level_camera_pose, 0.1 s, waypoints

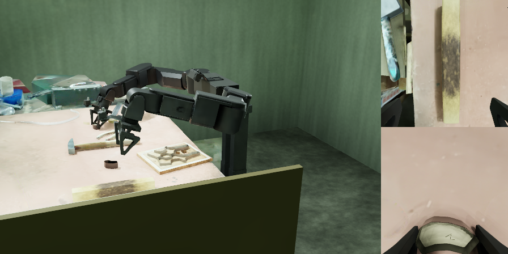R -470 693 1938, -35 88 -31, -66 0 76, 56. L -229 531 1267, -32 94 -10, -31 0 95, 89. Base. Camera 714, 0 34 94, 100 0 0
R382673735465588469434500576056 L443633567468594490469500595089 B500500500

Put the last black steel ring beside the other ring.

R383670735464588469435500576015 L443633567468594490469500595090
